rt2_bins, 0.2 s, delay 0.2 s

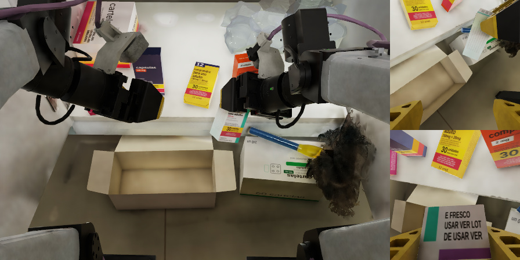R 299 -69 242, 41 51 -76, 21 -86 -46, 48. L 240 96 308, 28 -63 -73, -51 -74 44, 63. Camera -89 3 711, 57 2 -82, 2 -100 -1

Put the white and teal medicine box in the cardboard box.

0 123 139 129 133 136 128 134 126 126 120 122 128 120 95
